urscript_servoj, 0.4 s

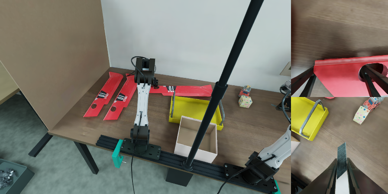R joints -38 87 81 -73 -28 -67, 286 -370 225, 42 27 -87, 53 -85 -1, 16. L joints 9 136 103 -36 1 1, 525 340 19, 35 4 -94, 16 -99 1, 86. Camera -355 126 725, 72 20 -67, 27 -96 0
servoj([-0.6621, 1.5216, 1.4110, -1.2656, -0.4882, -1.1697]) # right
rq_move(212) # right
servoj([0.1621, 2.3764, 1.7973, -0.6353, 0.0227, 0.0092]) # left
rq_move(21) # left

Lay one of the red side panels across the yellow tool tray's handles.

rq_move(254) # right
servoj([0.1664, 2.2918, 1.7679, -0.6277, 0.0296, 0.0052]) # left
rq_move(133) # left
